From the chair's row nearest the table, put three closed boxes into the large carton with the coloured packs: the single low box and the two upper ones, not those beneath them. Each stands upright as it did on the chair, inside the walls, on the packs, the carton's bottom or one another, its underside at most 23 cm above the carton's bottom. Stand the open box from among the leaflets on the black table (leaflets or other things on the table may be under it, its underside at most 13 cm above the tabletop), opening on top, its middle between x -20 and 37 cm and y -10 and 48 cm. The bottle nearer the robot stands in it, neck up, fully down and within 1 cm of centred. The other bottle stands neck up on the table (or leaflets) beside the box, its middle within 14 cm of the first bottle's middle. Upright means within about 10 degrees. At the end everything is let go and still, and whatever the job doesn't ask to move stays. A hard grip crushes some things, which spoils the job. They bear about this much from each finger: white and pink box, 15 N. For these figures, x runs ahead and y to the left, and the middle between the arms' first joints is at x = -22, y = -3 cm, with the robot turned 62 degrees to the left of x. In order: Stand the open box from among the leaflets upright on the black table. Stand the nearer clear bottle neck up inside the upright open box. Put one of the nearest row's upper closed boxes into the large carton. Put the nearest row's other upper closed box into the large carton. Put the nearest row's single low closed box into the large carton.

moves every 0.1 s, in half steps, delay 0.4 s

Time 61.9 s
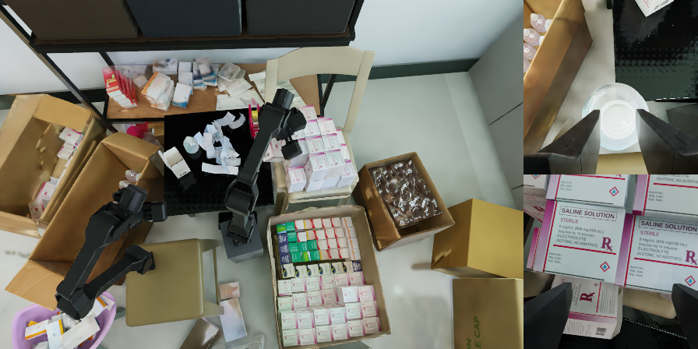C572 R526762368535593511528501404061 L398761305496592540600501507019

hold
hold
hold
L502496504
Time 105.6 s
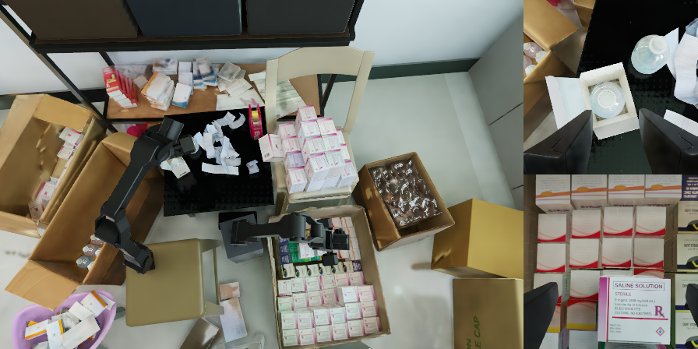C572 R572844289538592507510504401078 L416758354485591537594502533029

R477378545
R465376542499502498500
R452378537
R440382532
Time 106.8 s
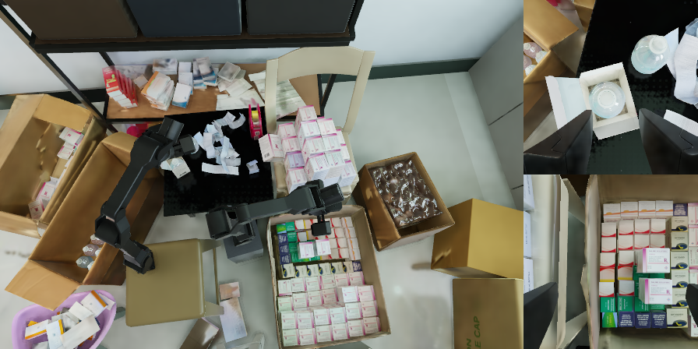C572 R549779308541591504509500400078 L416758354485591537594502533029

R461474493
R478486495
R492494497
hold
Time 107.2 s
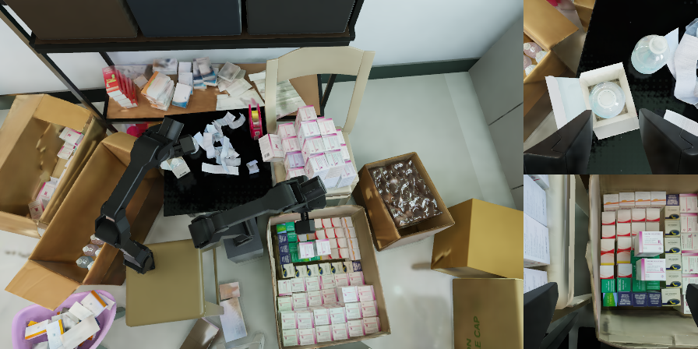C572 R535768307542591504509500400078 L416758354485591537594502533029

hold
hold
hold
R504502507
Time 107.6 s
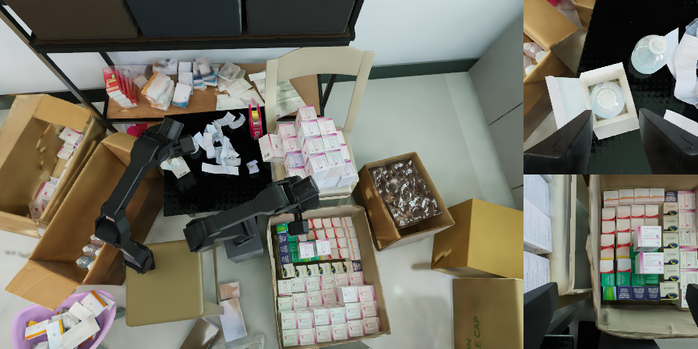C572 R533767306542591504509500400078 L416758354485591537594502533029

R509512527
R514526556500498500500
R512538583500494500500
R505546600499494498500
R494552610499494498500
R482552607498494496500
R471548599500492496500
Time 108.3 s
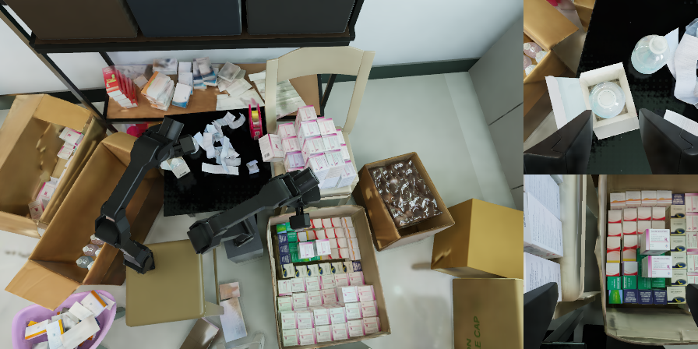C572 R535772319542590505511500401078 L416758354485591537594502533029

R469540578502494495500
R479524548
R492510520
hold
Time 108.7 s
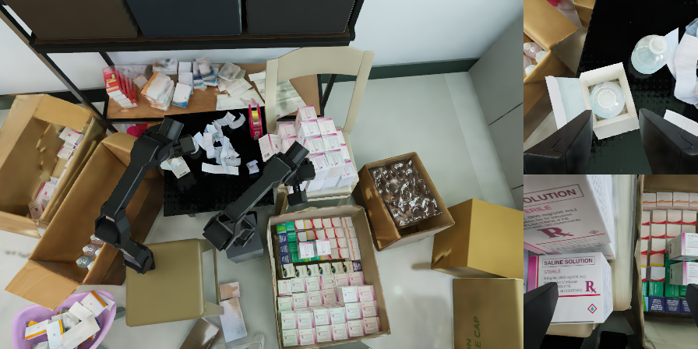C572 R532781337545589506516498401078 L416758354485591537594502533029

hold
hold
hold
hold
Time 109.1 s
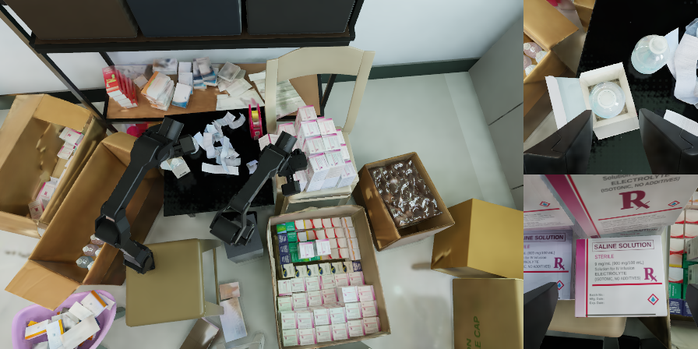C572 R529784343546589507516499401078 L416758354485591537594502533029

hold
R504512498496496500500
R508522498492494502500
R506520499494496501500
R504516500496496500500
R504520498496496500500
R502522499
R502518499
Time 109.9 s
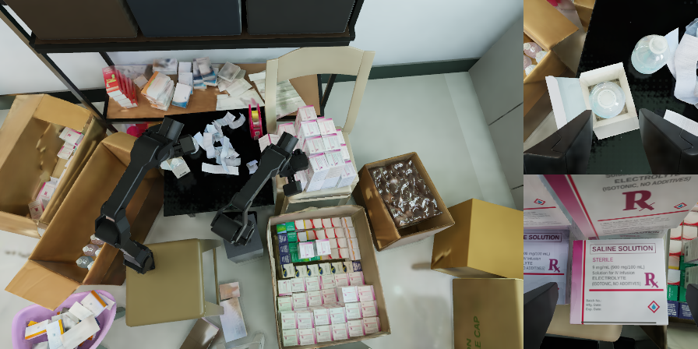C572 R530787343545589505519495402078 L416758354485591537594502533029

R502510495
R502504490
R501502488
R501500488
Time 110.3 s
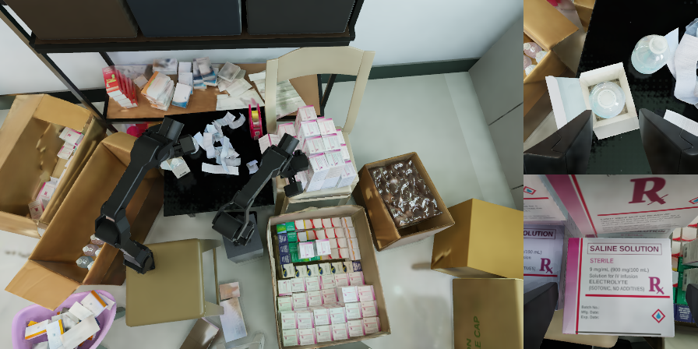C572 R531791343545589504521494402078 L416758354485591537594502533029

R501502493
R501506497
R499510498
R500512500
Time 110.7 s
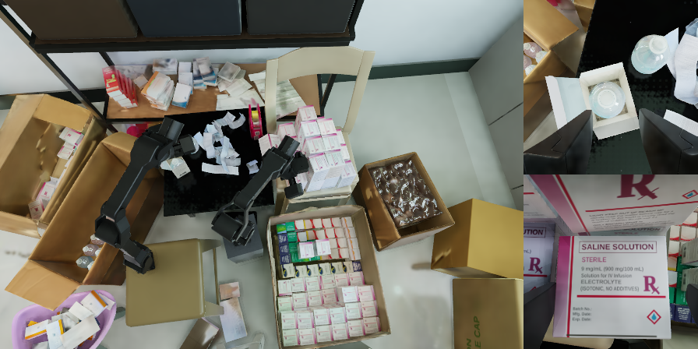C572 R531791341545589504521494402078 L416758354485591537594502533029

R499514498
R499514498
R499510498499500503495
R499504498498500501495
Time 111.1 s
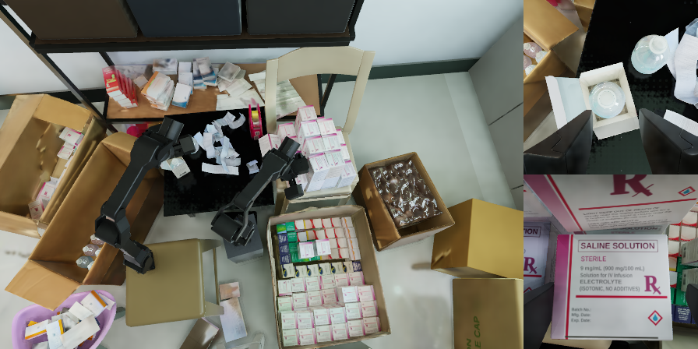C572 R531792341546589504521494402078 L416758354485591537594502533029

R500502500500500500495
R498502501500500500495
R500500500500500500495
R499502498500500500495
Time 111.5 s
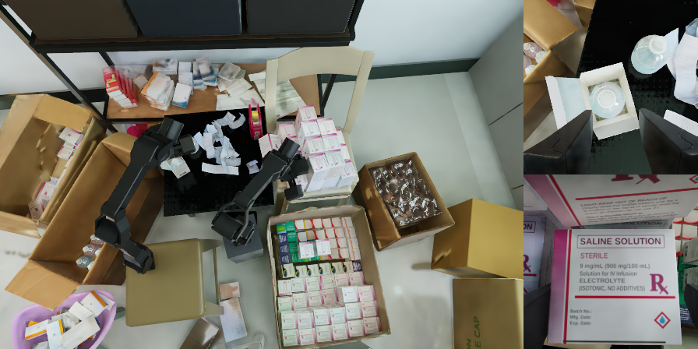C572 R531794341545589504521494402071 L416758354485591537594502533029

R499502498500500500495
R500500500500500500495
R500500500500500500495
R501498502500500500495
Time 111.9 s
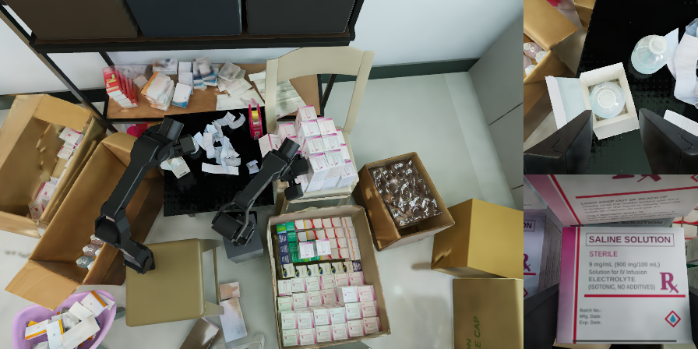C572 R531794341545589504521494402063 L416758354485591537594502533029

hold
hold
hold
R490500498
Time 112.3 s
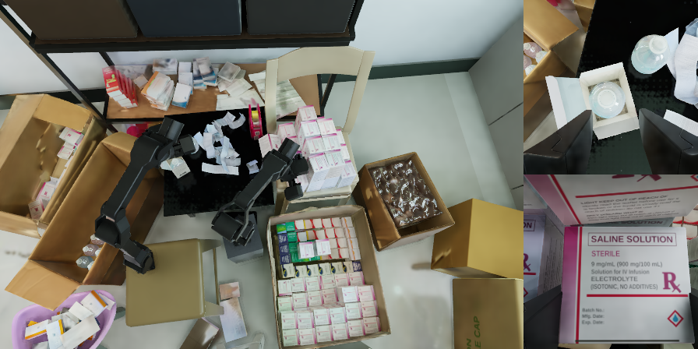C572 R531794341545589504521494402060 L416758354485591537594502533029

R483496497
R487498495
R489490496
R487480495
R486478498
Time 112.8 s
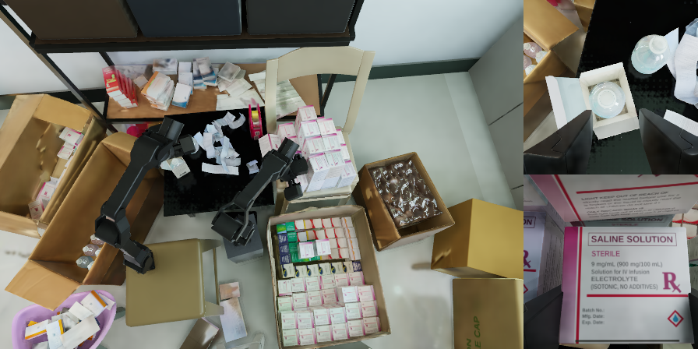C572 R529794340545589504521493403060 L416758354485591537594502533029

R489478496504500500500
R490474494507500501500
R489470492508500503500
R490474494507500501500
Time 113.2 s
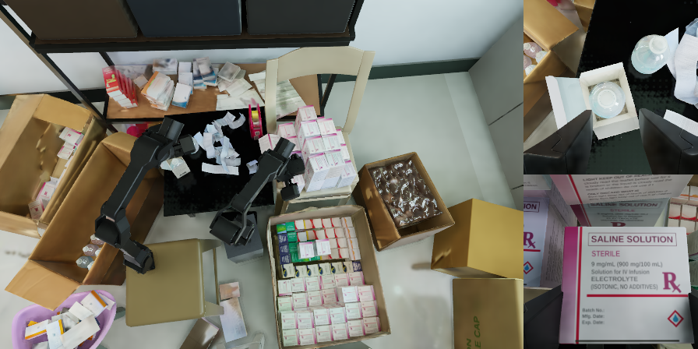C572 R527791340545589504521493403060 L416758354485591537594502533029

R495486498
R498496501
hold
hold
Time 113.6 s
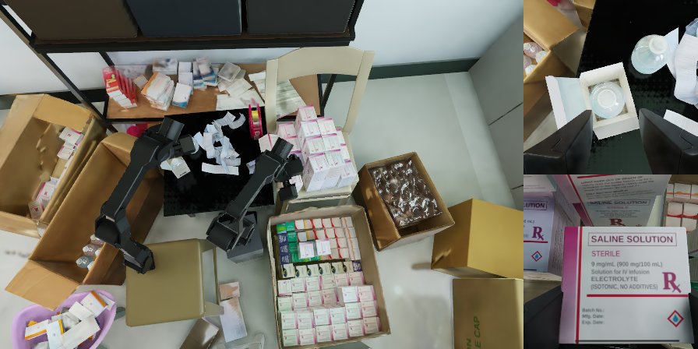C572 R525786338544590508521498402060 L416758354485591537594502533029

hold
R503498496
R507498488499498503500
R514498471498496505500
R520498459496492506500
R521498447497490508500
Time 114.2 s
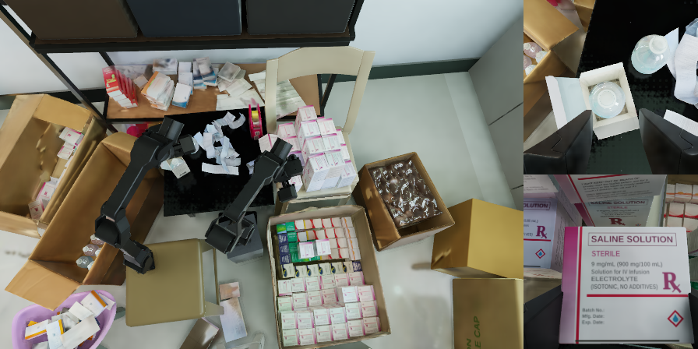C572 R525786338544590508521499402060 L416758354485591537594502533029

R520496441499488507500
R520496437498486505500
R517492436499484503500
R513492436503484501500
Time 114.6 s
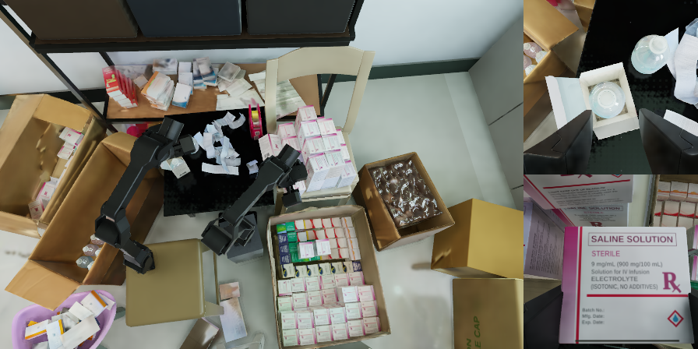C572 R529785329539592509526499403060 L416758354485591537594502533029

R508492440504484498500
R505492446503486496500
R502492454502488495500
R501492462502490495500
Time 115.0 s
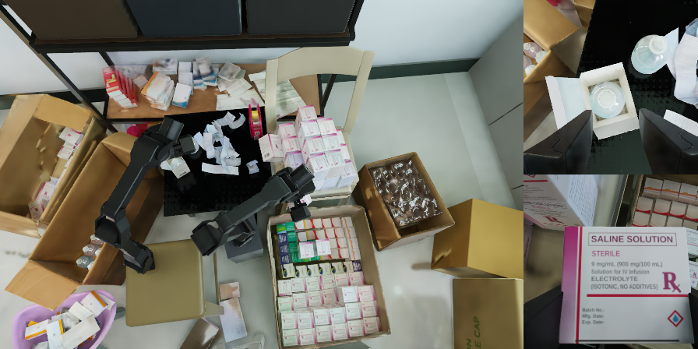C572 R532784318536592513534500406060 L416758354485591537594502533029

R499494471502492495500
R498496483501494497500
R499498494
hold
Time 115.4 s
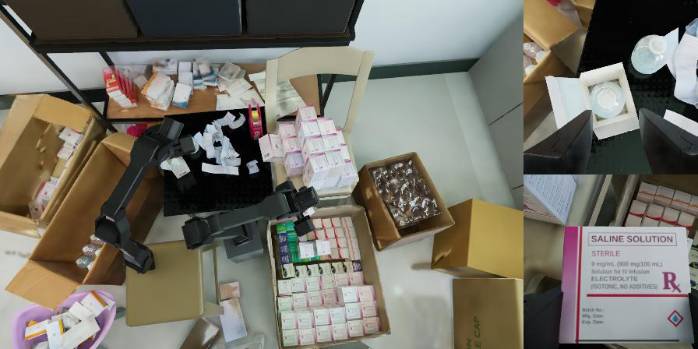C572 R533782308537591519543501410060 L416758354485591537594502533029

hold
hold
hold
hold
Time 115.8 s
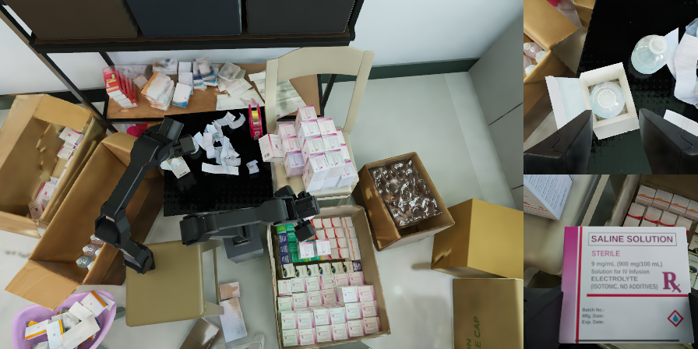C572 R532782306538591520545501411060 L416758354485591537594502533029

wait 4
R503502501
R516504501502502499500
R534510501502504499500
R549518500502506499500
R564524499501508497500
R574534497501508497500
R584542494501510497500
R591554491501510497500
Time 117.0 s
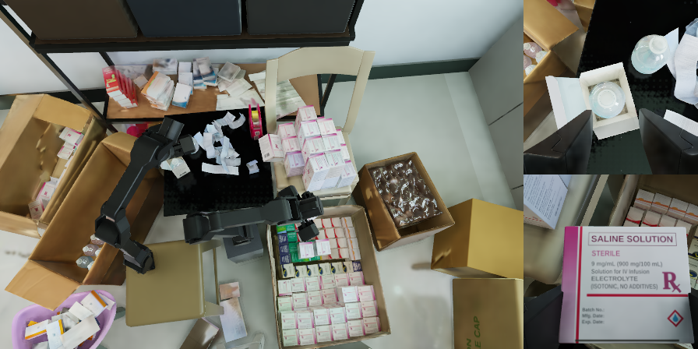C572 R538784307538590520543502410060 L416758354485591537594502533029

R595564489501512497500
R596576482501512497500
R590588475503512496500
R584598472503514496500
